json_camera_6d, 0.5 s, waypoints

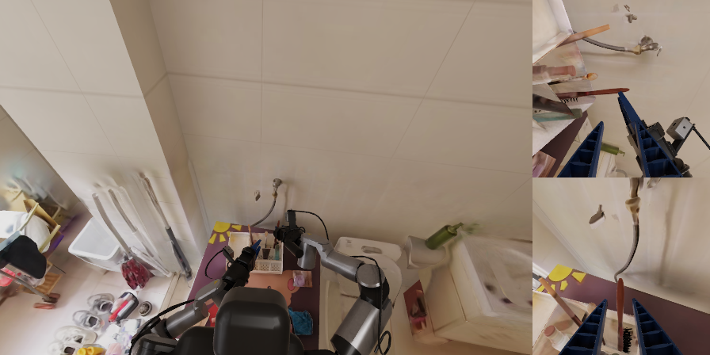R 65 240 1212, -34 -13 93, 94 -5 34, 30. L -30 298 1114, 43 -46 78, 7 -84 -54, 35. Camera 1229, 3 -68 -73
{"right": {"position": [0.065, 0.240, 1.212], "rotation": [-0.005, -0.990, -0.143, 0.940, -0.054, 0.336], "gripper": 0.030}, "left": {"position": [-0.030, 0.298, 1.114], "rotation": [-0.901, -0.285, 0.326, 0.071, -0.840, -0.538], "gripper": 0.035}}

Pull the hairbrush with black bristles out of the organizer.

{"right": {"position": [0.061, 0.241, 1.228], "rotation": [-0.002, -0.990, -0.143, 0.939, -0.051, 0.340], "gripper": 0.000}, "left": {"position": [-0.030, 0.298, 1.114], "rotation": [-0.901, -0.286, 0.326, 0.072, -0.839, -0.539], "gripper": 0.035}}
